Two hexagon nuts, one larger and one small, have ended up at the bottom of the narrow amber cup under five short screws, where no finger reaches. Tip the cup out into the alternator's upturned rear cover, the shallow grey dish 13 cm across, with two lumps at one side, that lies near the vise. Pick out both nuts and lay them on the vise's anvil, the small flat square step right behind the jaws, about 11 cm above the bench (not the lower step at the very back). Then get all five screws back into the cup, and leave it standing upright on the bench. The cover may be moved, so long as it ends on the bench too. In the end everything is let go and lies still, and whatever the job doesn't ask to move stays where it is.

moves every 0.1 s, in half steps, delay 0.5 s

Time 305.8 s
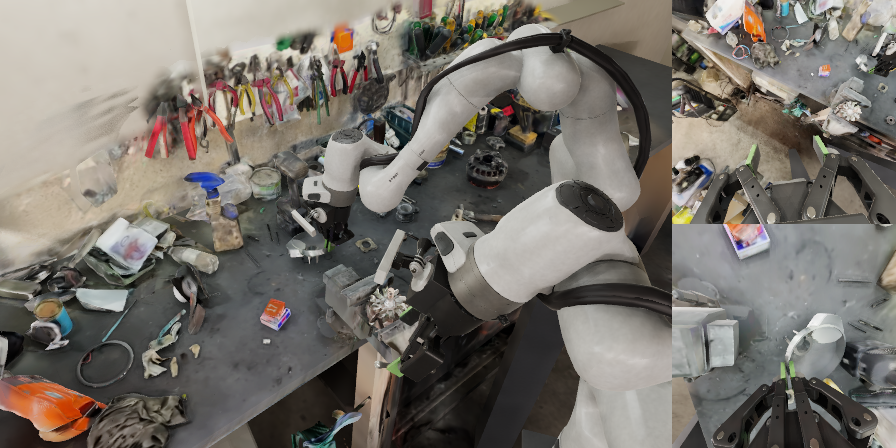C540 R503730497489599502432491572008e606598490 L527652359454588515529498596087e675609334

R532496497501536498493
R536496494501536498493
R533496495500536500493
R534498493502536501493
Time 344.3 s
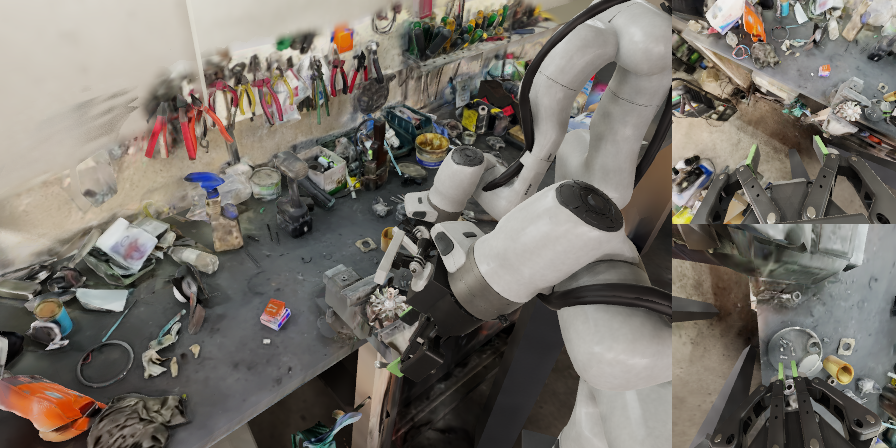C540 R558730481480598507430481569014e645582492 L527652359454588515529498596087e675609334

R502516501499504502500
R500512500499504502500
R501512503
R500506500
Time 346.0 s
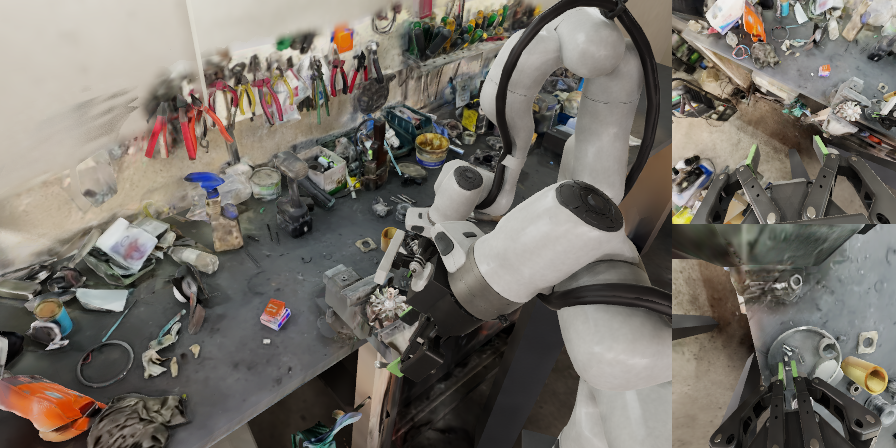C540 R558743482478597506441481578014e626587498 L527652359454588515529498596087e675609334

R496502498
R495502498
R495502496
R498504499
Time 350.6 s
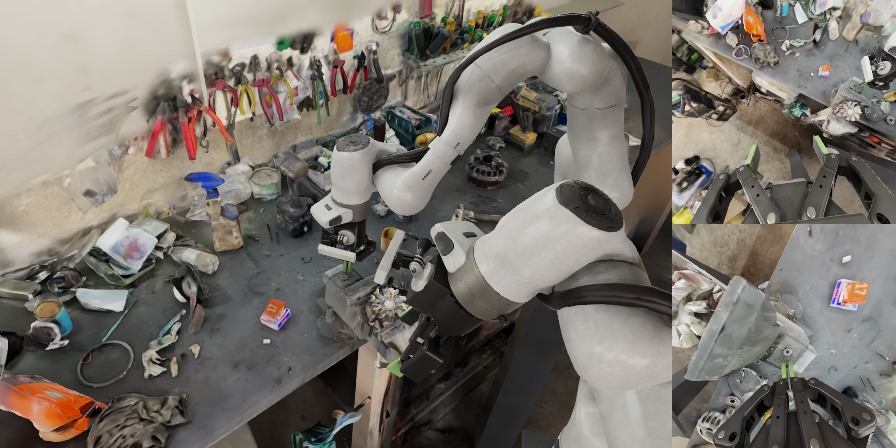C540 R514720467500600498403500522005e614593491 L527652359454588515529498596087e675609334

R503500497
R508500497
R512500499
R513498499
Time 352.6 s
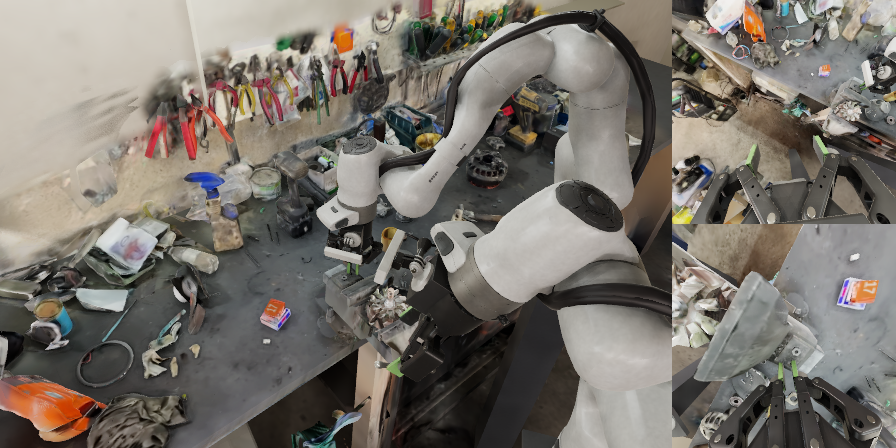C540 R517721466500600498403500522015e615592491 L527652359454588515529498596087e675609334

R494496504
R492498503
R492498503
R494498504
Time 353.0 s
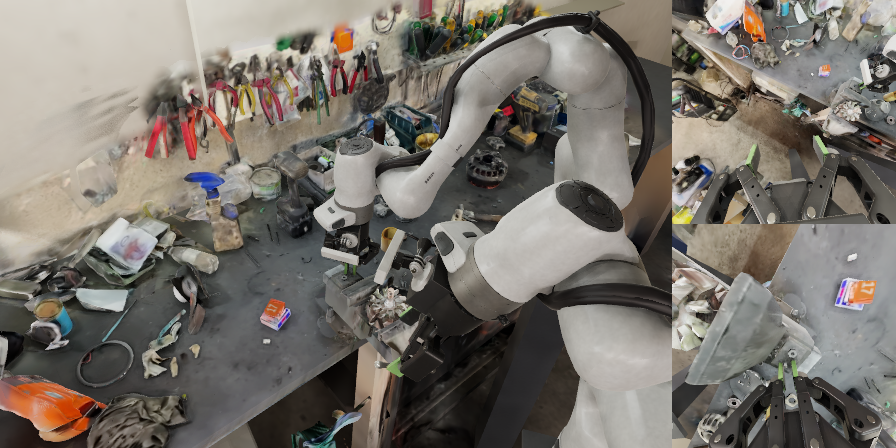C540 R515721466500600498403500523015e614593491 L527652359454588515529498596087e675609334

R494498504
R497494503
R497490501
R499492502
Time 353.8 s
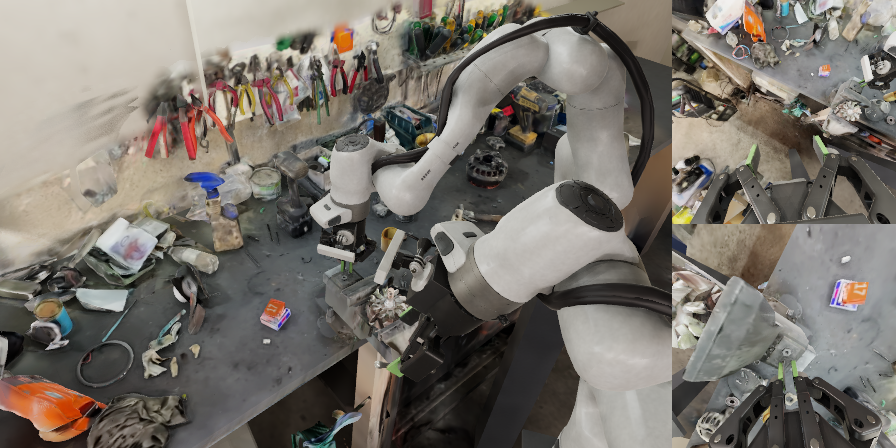C540 R513720467500600498403500523015e613593491 L527652359454588515529498596087e675609334

hold
R504502500502500501500
R510502498504500500500
R507506499
R503510499
R500512504
R499510502
R497504501501500503485
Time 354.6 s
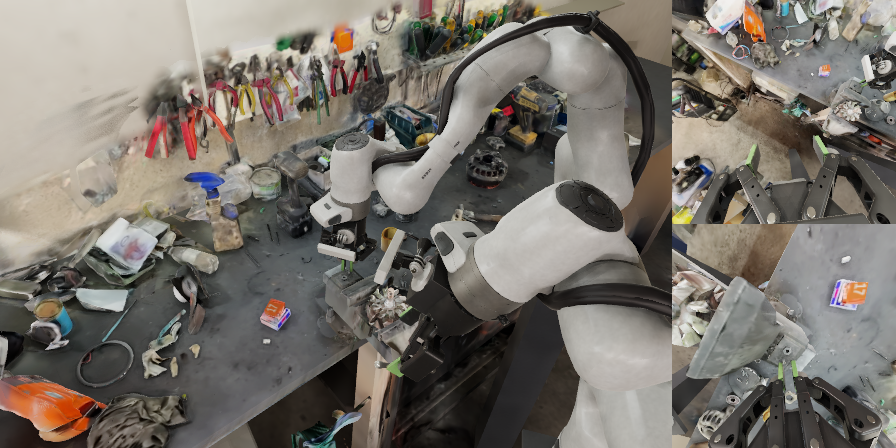C540 R514719467500600499402501522015e614593491 L527652359454588515529498596087e675609334

R497502501502500501485
R500502500502500501488
hold
hold
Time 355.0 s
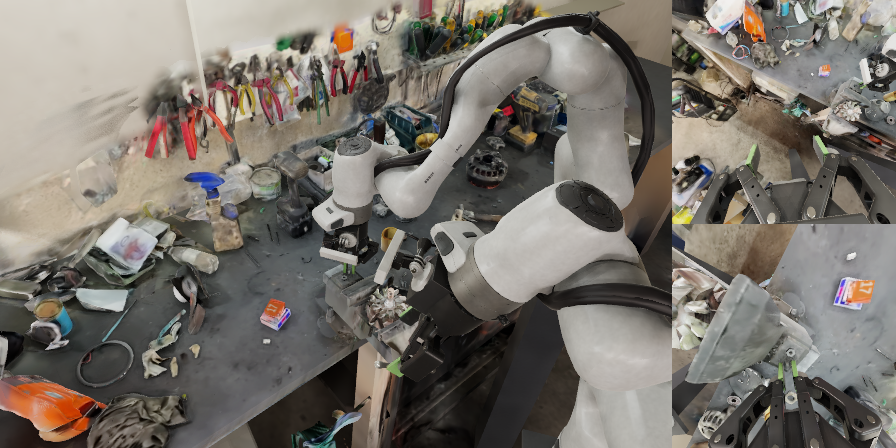C540 R515721467500600500403501522015e614593491 L527652359454588515529498596087e675609334

hold
R499498502496500483497
R499496502492500468497
R494496499488500458497
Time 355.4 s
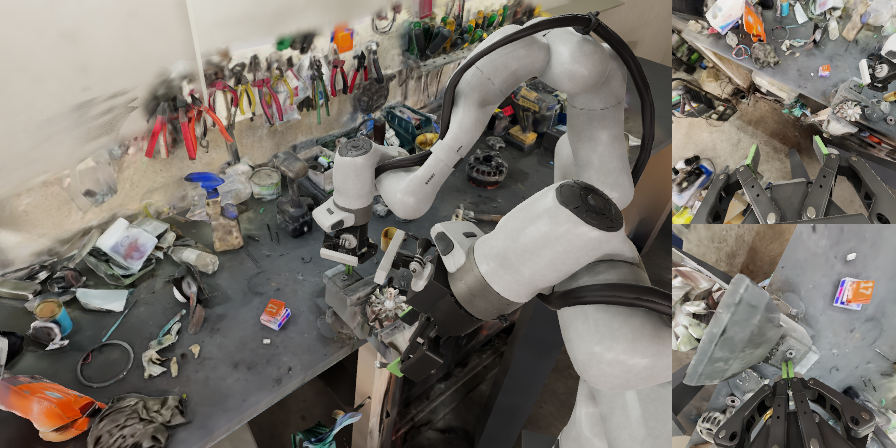C540 R515721467500600500402500522003e613593491 L527652359454588515529498596087e675609334

R491496496488500462497
R496496494490500463497
R496496494490500463497
R493496497489500460497
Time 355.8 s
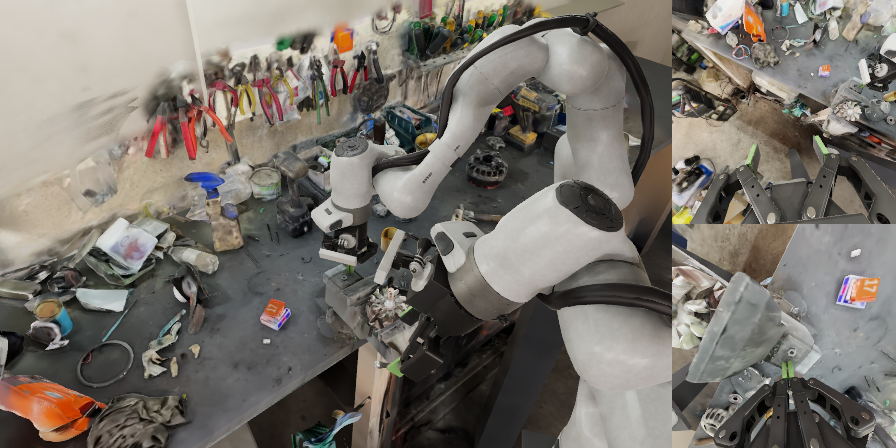C540 R516721467507600500403507522003e611595491 L527652359454588515529498596087e675609334

R491496496489500460497
R493498497488498462497
R493498495490498463497
R493500495494500480497
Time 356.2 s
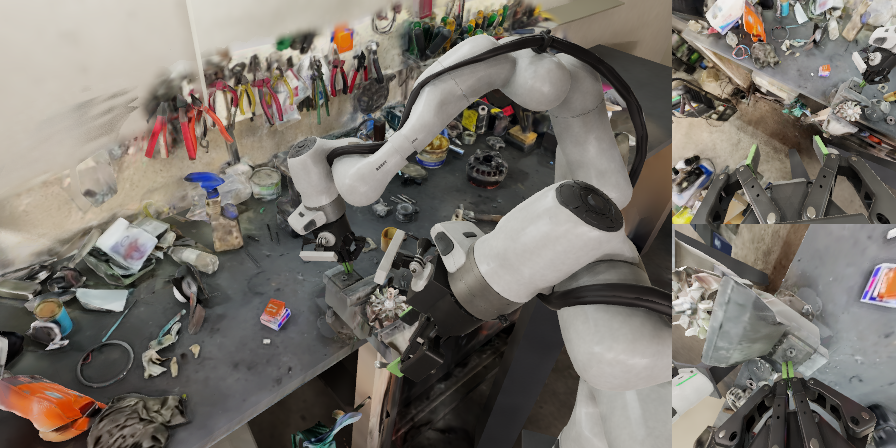C540 R515721467531595494408532522003e600603493 L527652359454588515529498596087e675609334

R493502497498500495497
R495504496
R502504496
R500502500
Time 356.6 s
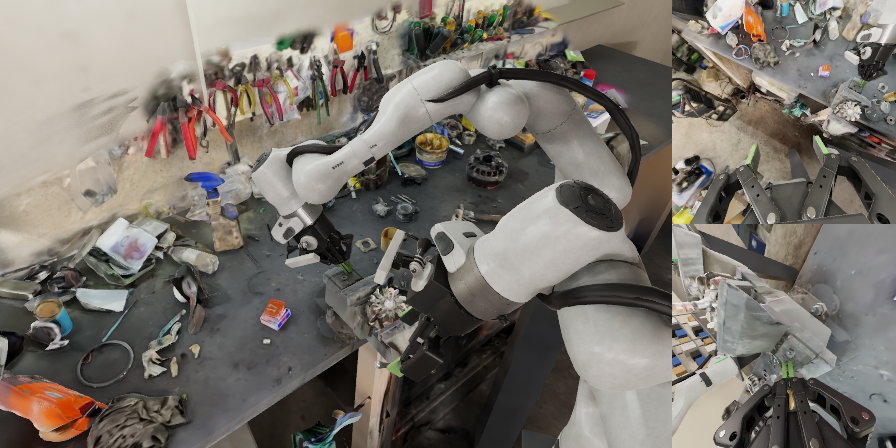C540 R515721467556582488421558519003e586621494 L527652359454588515529498596087e675609334

R500502500
R500502500
R500504500
R498502499
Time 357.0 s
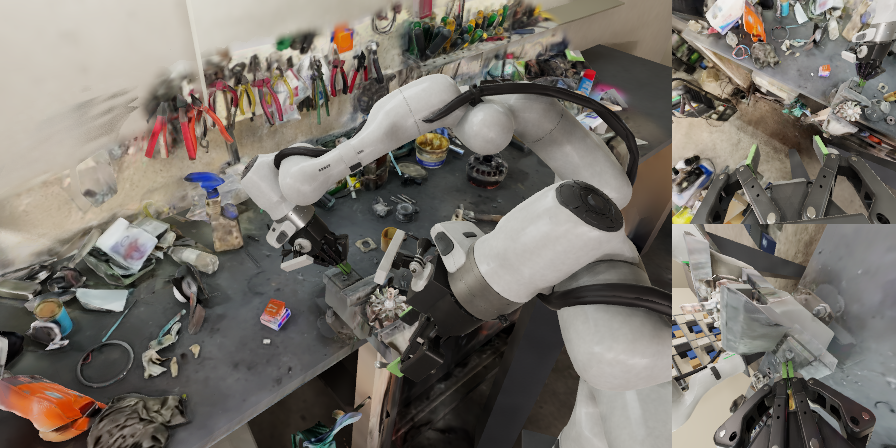C540 R515721467564576486426565517003e581630494 L527652359454588515529498596087e675609334

R498502499
R498502499
R498502499
R498502499
R498502499
R498502499
R501502498498502499514
R501500498498502499507
R499498497498502499505
R494504499
R494500499
R491500500
R487500501
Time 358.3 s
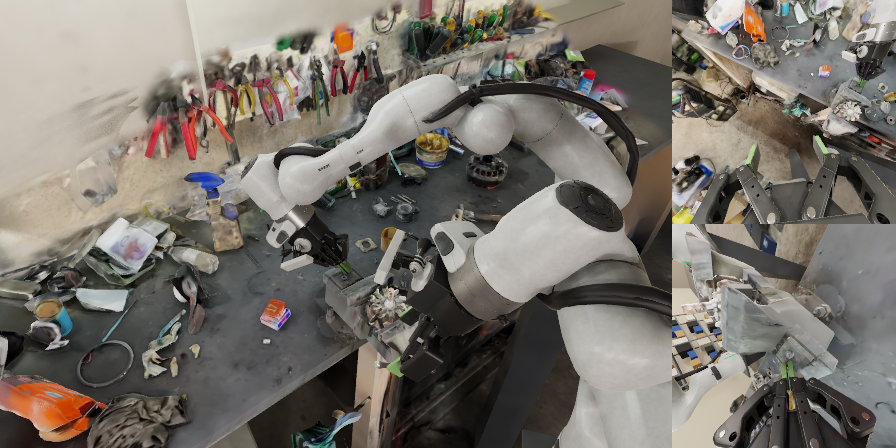C540 R515721467564575486426566517004e581630494 L527652359454588515529498596087e675609334

R487498501
R488490503
R490482502
R495482502
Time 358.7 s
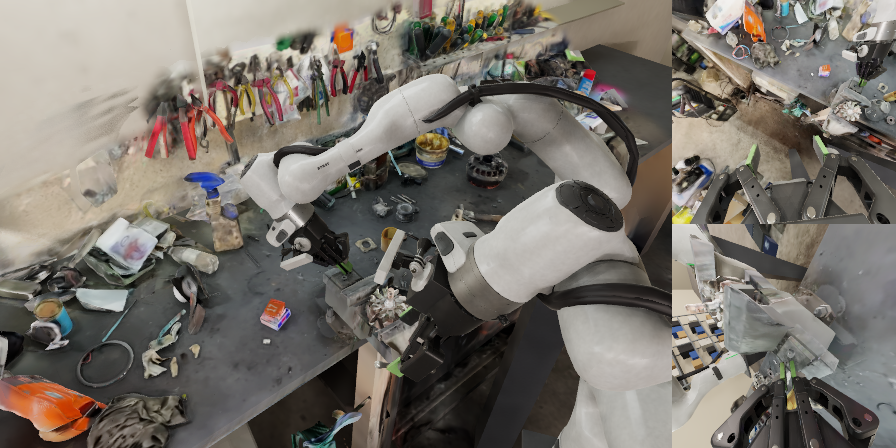C540 R515720467564575485427566517010e581631494 L527652359454588515529498596087e675609334

R498486499
R501494498
R503494499
R500492500
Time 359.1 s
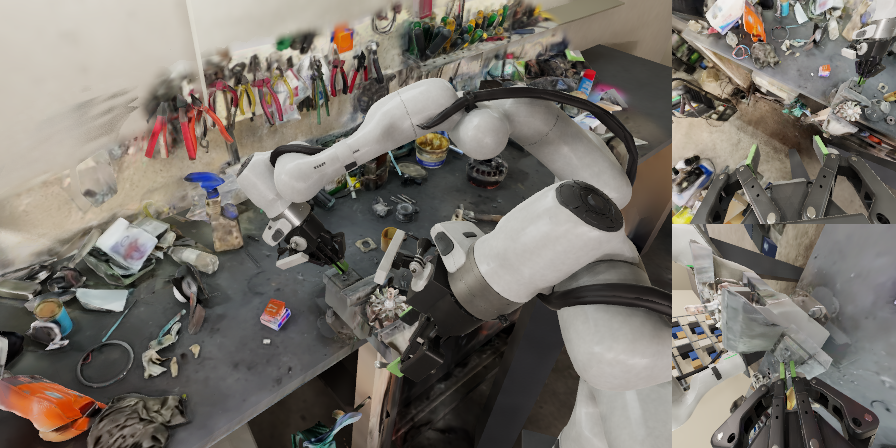C540 R512720467564575484427566517010e580634494 L527652359454588515529498596087e675609334

R502494501
hold
hold
hold
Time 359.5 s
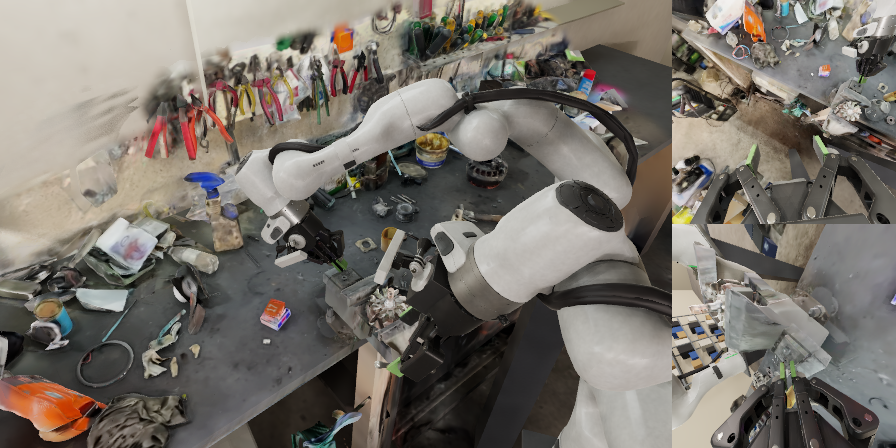C540 R512719467564575484427566517010e579634494 L527652359454588515529498596087e675609334

R500488500502486505510
R499476502505474509510
R524478515507466510508
R549492537505466509500
R562506553504466511500
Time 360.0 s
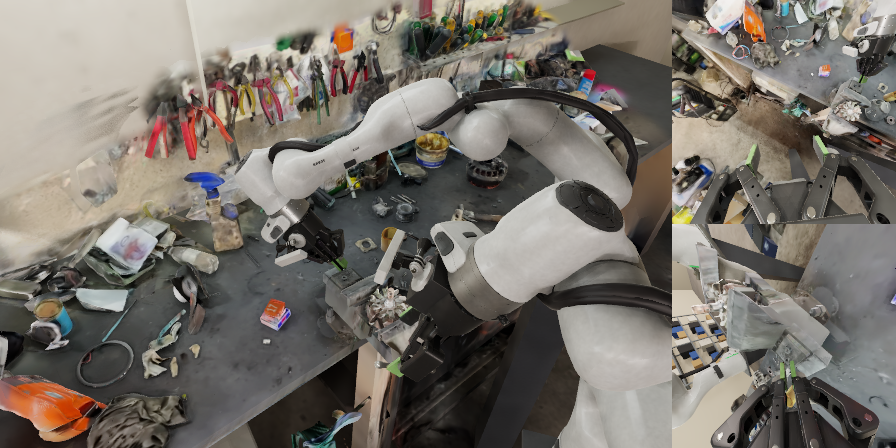C540 R512718467564575485427566517010e580633493 L527652359454588515529498596087e675609334

R561502549505466513500
R537500521503480508500
R531502518503480508500
R531504529503472508500
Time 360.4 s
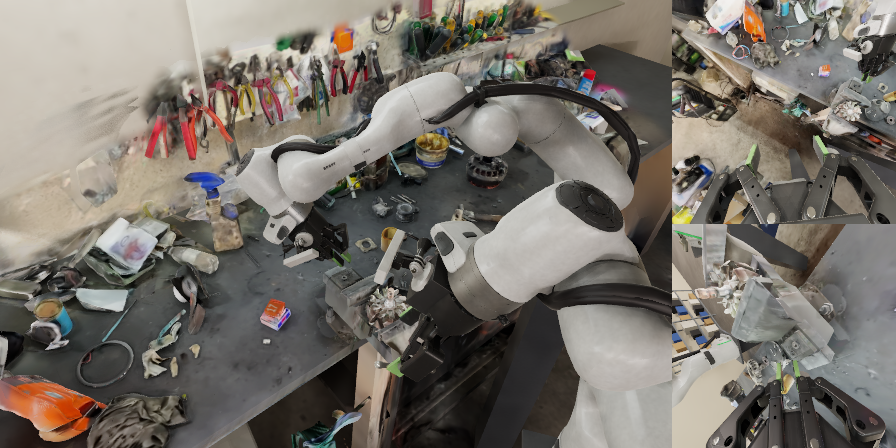C540 R513714468562578497422562507020e582629490 L527652359454588515529498596087e675609334

R549504533506464511500
R550502524505464513500
R545508522503464512500
R544514519504464511500
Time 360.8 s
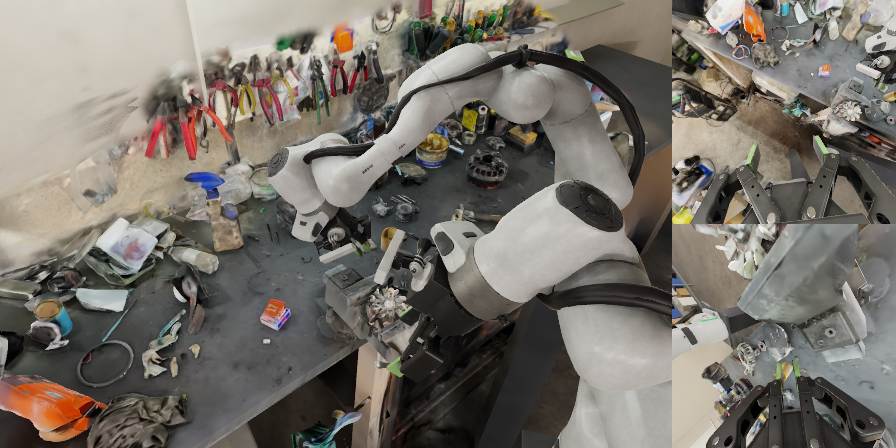C540 R525714478555582514418556490020e595609491 L527652359454588515529498596087e675609334

R545514513506466511500
R546514509506466511500
R545516507504464511500
R545520507503464512500
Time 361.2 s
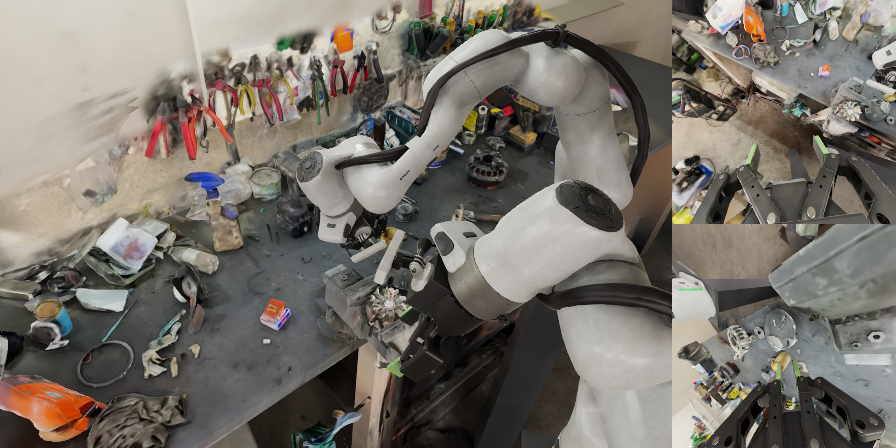C540 R532714483545585528419552474020e604600491 L527652359454588515529498596087e675609334

R542520503505464513500
R539518500506464511500
R537518496506466511500
R535522496503466512500
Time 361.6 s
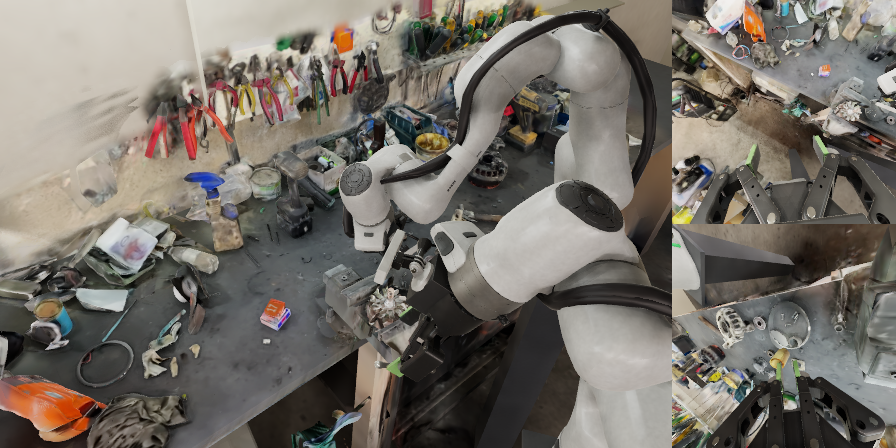C540 R542717486528586543426547453020e618591489 L527652359454588515529498596087e675609334

R530526491503466512500
R524528484505466513500
R508530477506466511500
R501532472506466511500
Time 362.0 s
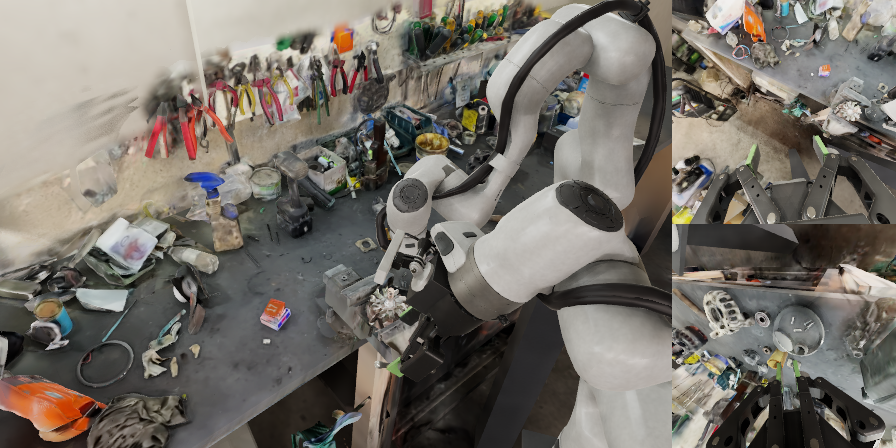C540 R551720487508586551437544436020e630586488 L527652359454588515529498596087e675609334

R489536467504468511500
R484538462504472511500
R483530469501478507500
R484522476502484505500
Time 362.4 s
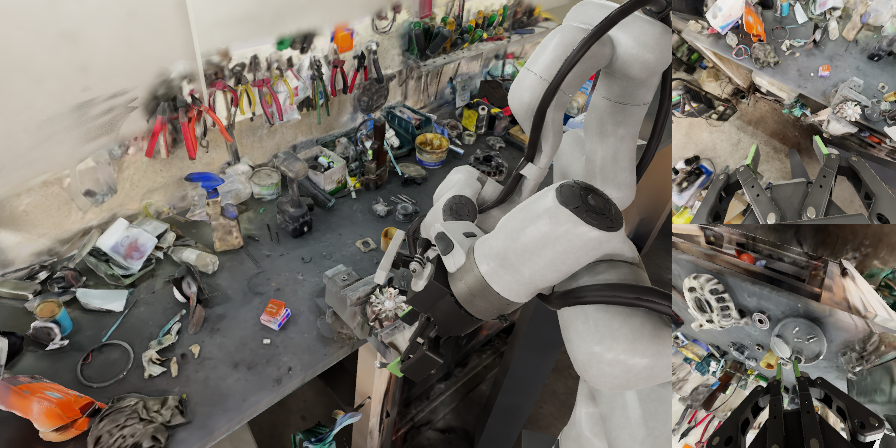C540 R556725485490584553450542424020e637584487 L527652359454588515529498596087e675609334

R487518479500488504500
R489518480502490505500
R489514484501492503500
R492510488501492503500
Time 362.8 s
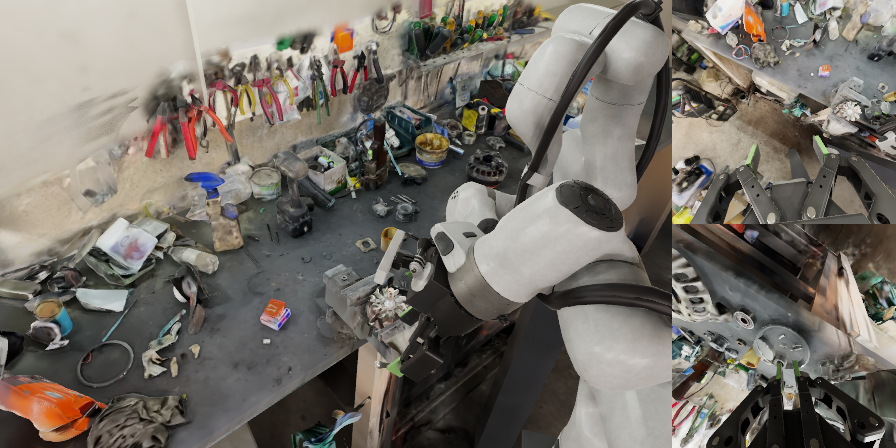C540 R555732478470580552468542415020e632586486 L527652359454588515529498596087e675609334

R493510486501494503500
R495512487501494503500
R493510486501494503500
R493508490
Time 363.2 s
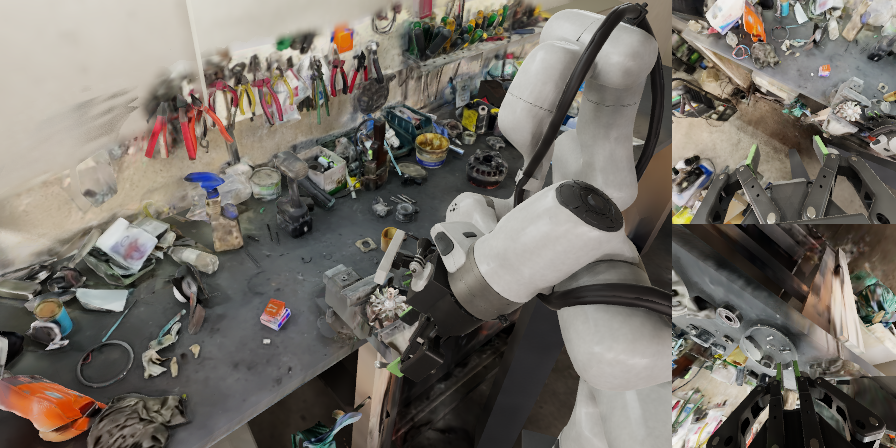C540 R553736474463579550474543413020e627587485 L527652359454588515529498596087e675609334

R496506494
R497502497
hold
hold
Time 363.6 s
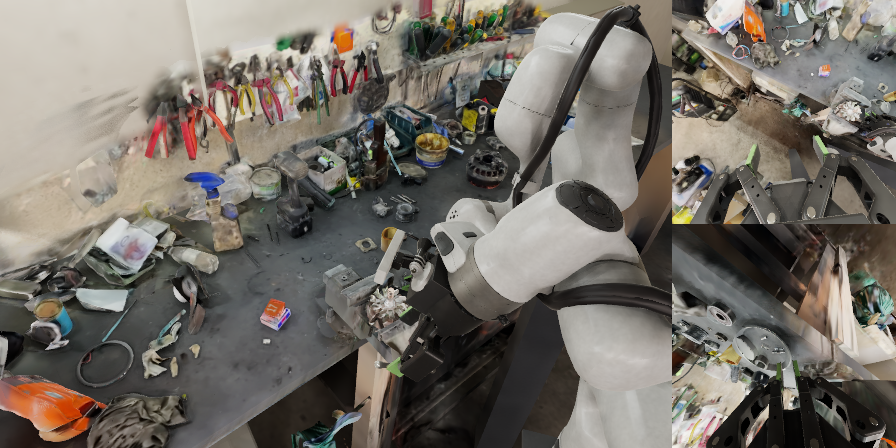C540 R552738471460578549478543413020e624588484 L527652359454588515529498596087e675609334

hold
R496514505499498502500
R491528511
R492534514
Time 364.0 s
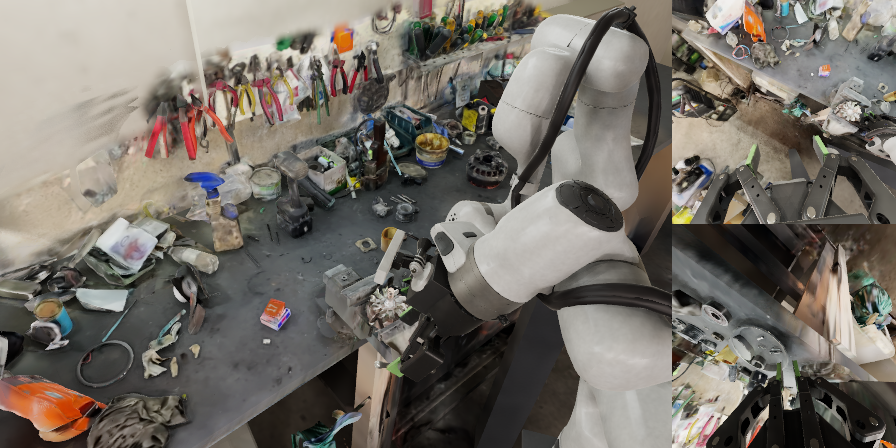C540 R551739471459577548478543412020e622589484 L527652359454588515529498596087e675609334

R492526509
R496512505
R498510505
R498508504499500502480
R497506501499500502480
R498502499500498500483
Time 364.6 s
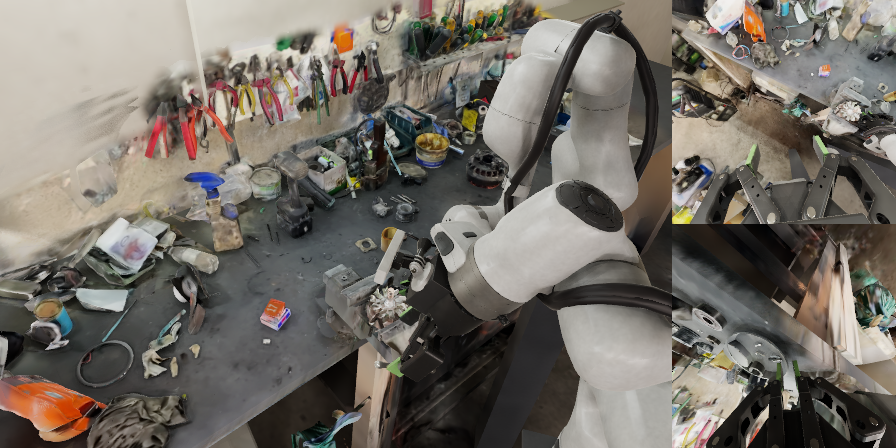C540 R550743473458577548479543412020e618591484 L527652359454588515529498596087e675609334

R500500500500500500493
R500500500500500500494
R500500500500500500494
R500492500500500500494
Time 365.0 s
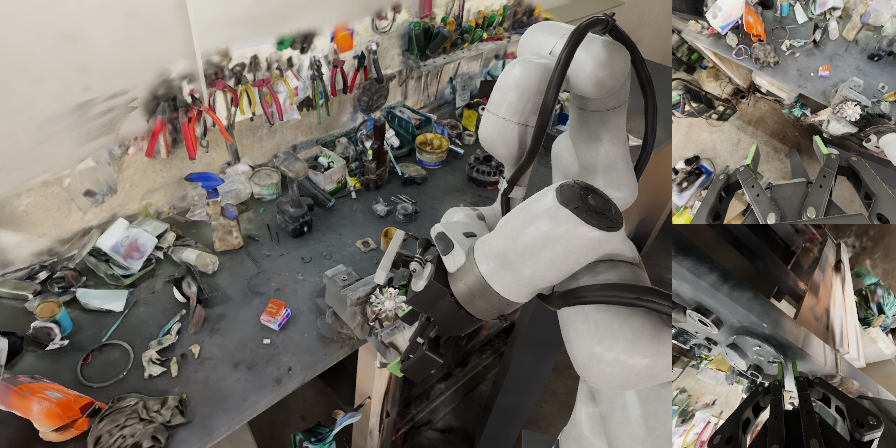C540 R550745474457577548479543412013e617592484 L527652359454588515529498596087e675609334

R500486500
R497458507495514507494
R495438517490528513494
R492432523486532516494
R496446524486532516494
R489458535487532514494
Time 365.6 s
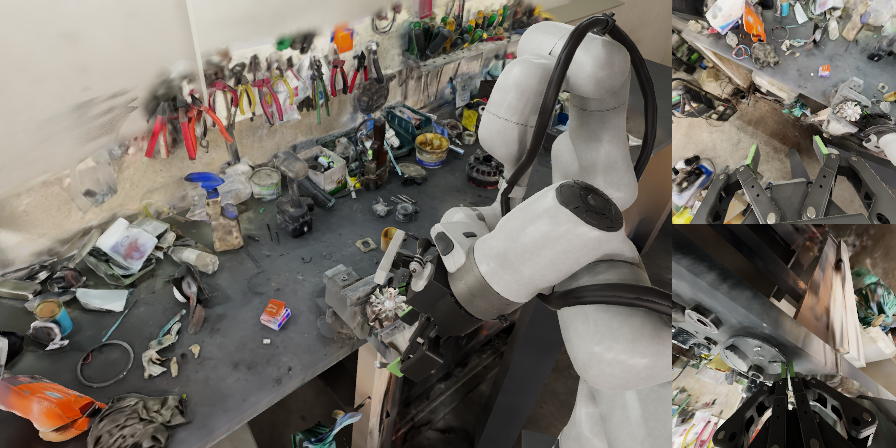C540 R550745474457577548479543412006e616592484 L527652359454588515529498596087e675609334

R481456542488534517494
R477460551488532517494
R477466553487528514495
R484480537492518508494
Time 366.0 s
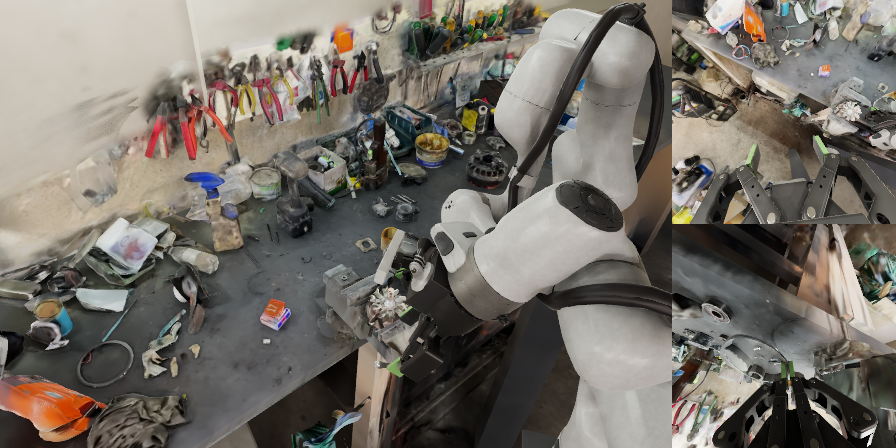C540 R548733477459576550458533415006e627587486 L527652359454588515529498596087e675609334

R481480538492520509495
R479476543489530515494
R470468563488534517494
R472470560486532516494
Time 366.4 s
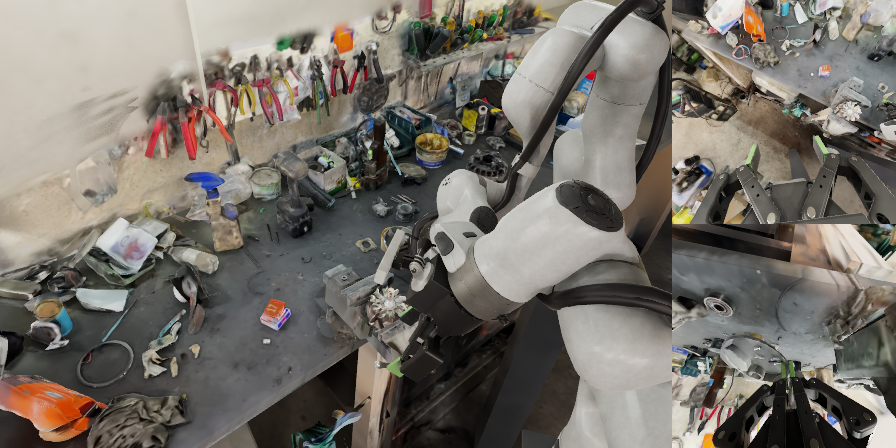C540 R544725485461576553437520425006e634585488 L527652359454588515529498596087e675609334

R485484528492518509495
R484482530492516509495
R481478544490524513495
R478478545493518510495
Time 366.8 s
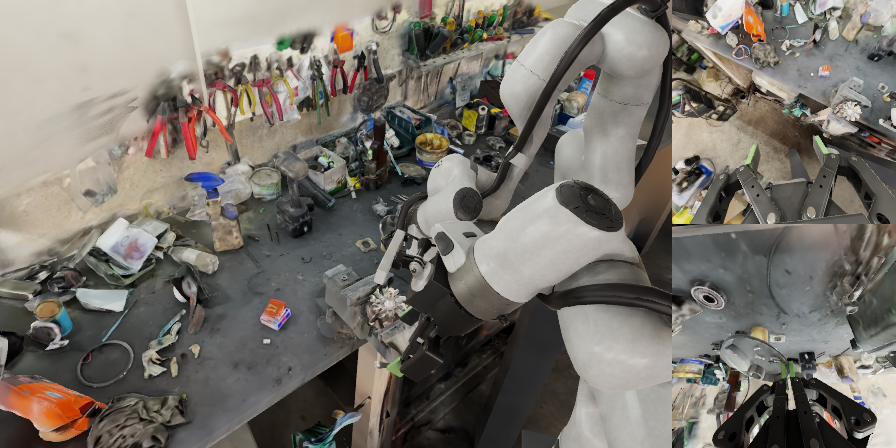C540 R539719497465576555421507440006e636584490 L527652359454588515529498596087e675609334

R480484541492520509494
R478486545489528515495
R478486540493518510495
R481498533492518509495
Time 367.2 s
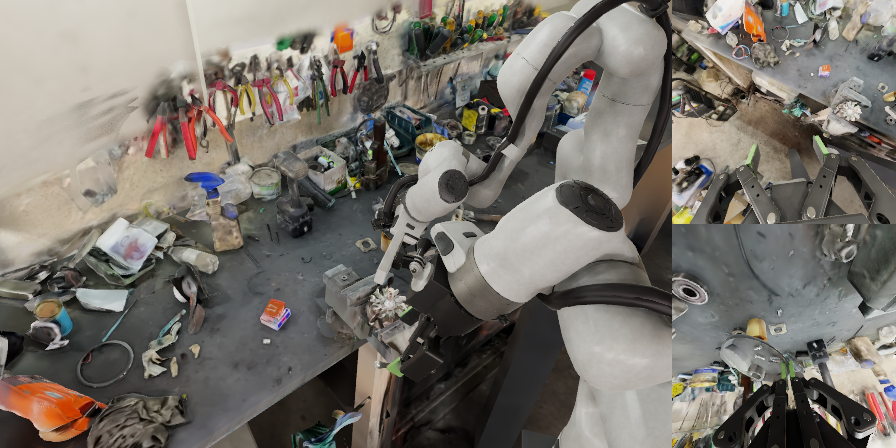C540 R535716503467577555412497452006e637584492 L527652359454588515529498596087e675609334

R482500536488528512495
R469494561486534516495
R468500558488530517495
R479504532493516510495
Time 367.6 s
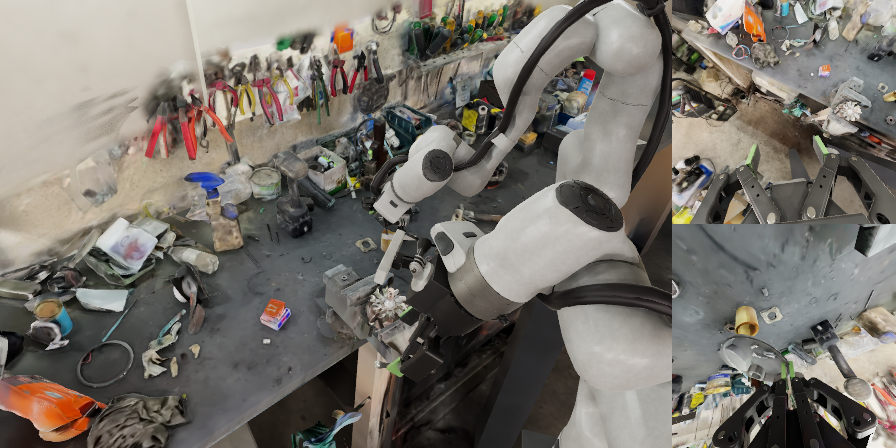C540 R531711514470577555406485470006e637583494 L527652359454588515529498596087e675609334

R503490512499510517495
R522476505500512530495
R535474505504510537495
R535478505505508537495
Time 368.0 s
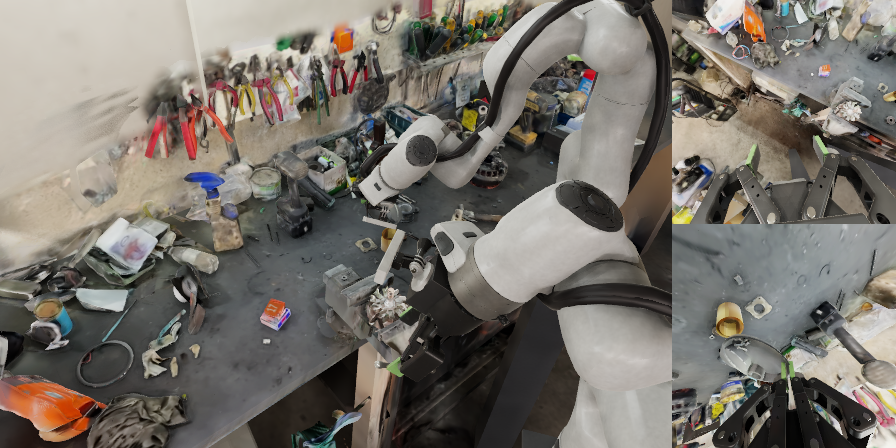C540 R525710525473579555404473493006e634584496 L527652359454588515529498596087e675609334

R523486502505506528495
R515490500503502519495
R511492500501502513495
R513492501502502514495
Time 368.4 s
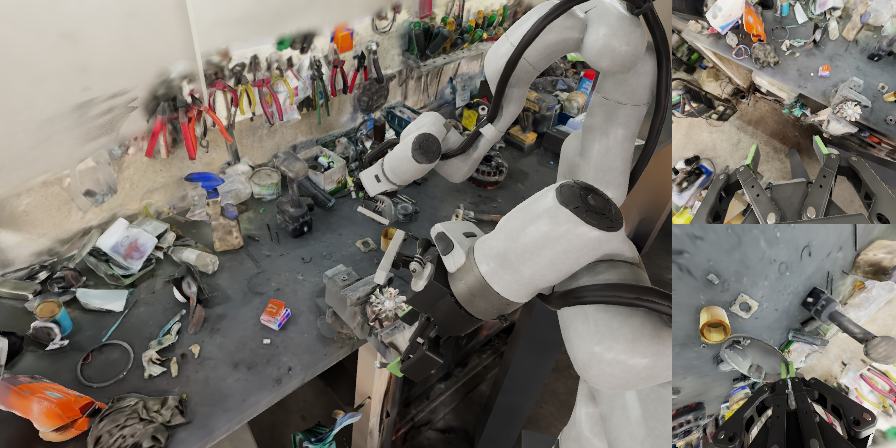C540 R525708528468576556408460502006e635584497 L527652359454588515529498596087e675609334

R515492500502502514495
R511494500501502512495
R504498500
hold
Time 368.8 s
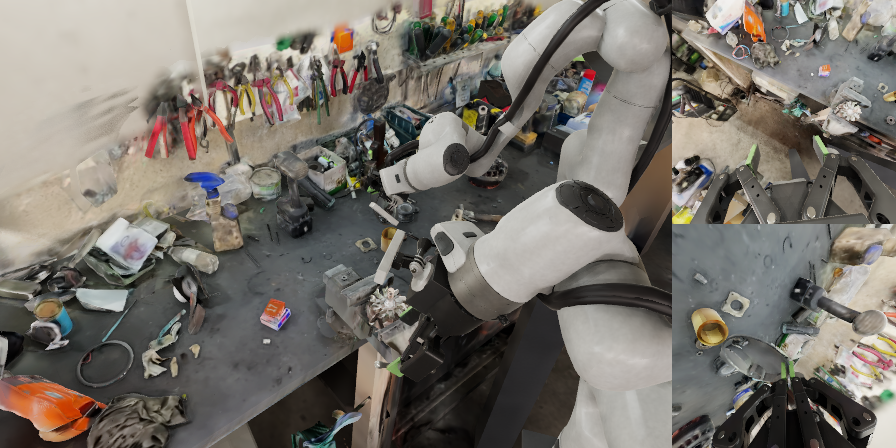C540 R531704529455567560419441505006e644582496 L527652359454588515529498596087e675609334

hold
hold
R505502493510500507495
R510504487520498513495
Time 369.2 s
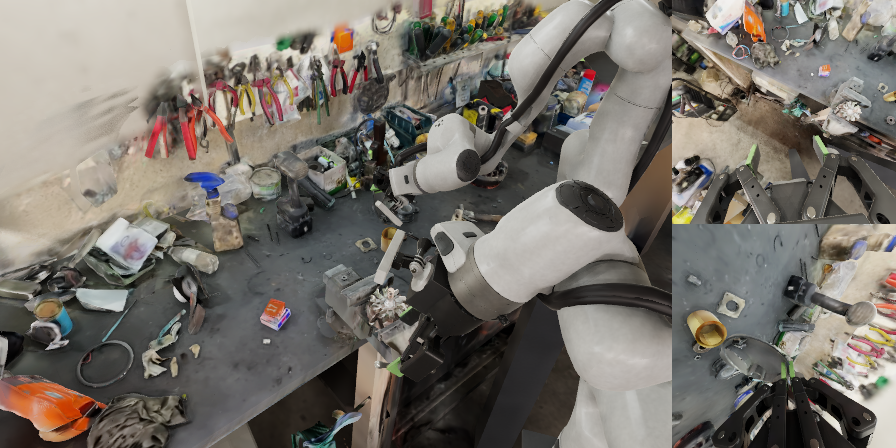C540 R533703529451562561424435505006e646582495 L527652359454588515529498596087e675609334

R515508480525498518495
R516508483525498518495
R515502480526496520495
R519502471530496522495
R522502470532496523495
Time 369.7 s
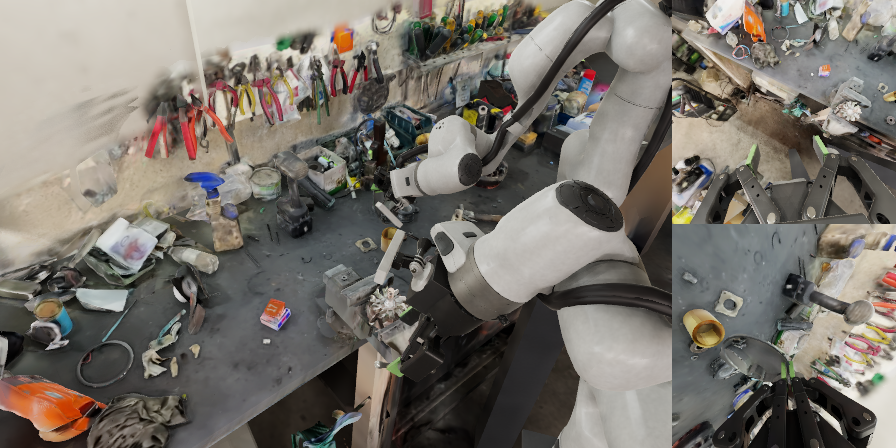C540 R533703528449558564426432502006e646582494 L527652359454588515529498596087e675609334

R520504469532498523495
R519508471530498522495
R521506472532500523495
R522506475527500523495
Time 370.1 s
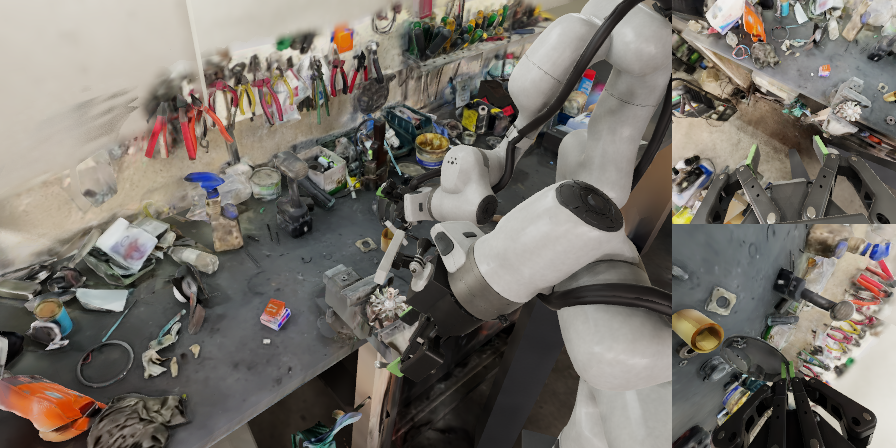C540 R537704524441537571436424486006e641583492 L527652359454588515529498596087e675609334

R520508478523502523495
R520506485517502521495
R516504488514502517495
R512504492509502510495
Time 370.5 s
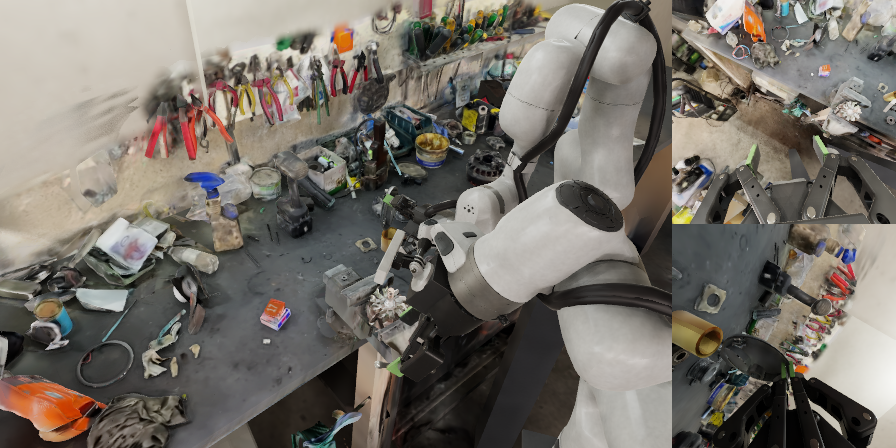C540 R540704518435513575448420469006e629586488 L527652359454588515529498596087e675609334

R509502495507502510495
R509502495509502510495
R511506494509502510495
R511508494508502512495
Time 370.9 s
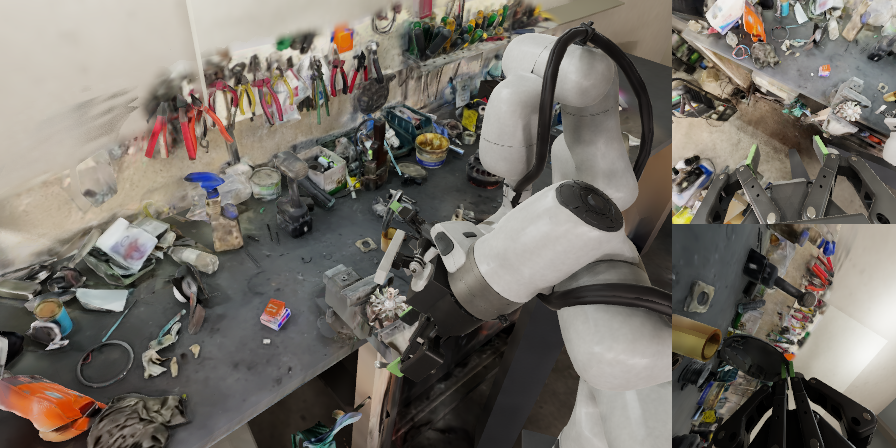C540 R544705514435489576461420455006e610597482 L527652359454588515529498596087e675609334

R511502496507502514495
R511502496506500511495
R507502499
R503498503
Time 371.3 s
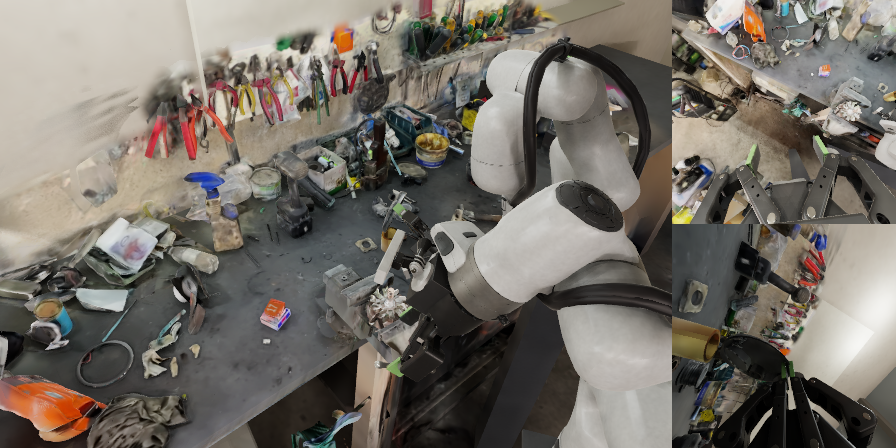C540 R547706512437479575468420450006e602604478 L527652359454588515529498596087e675609334

R501498503
hold
hold
R492494509492500488495
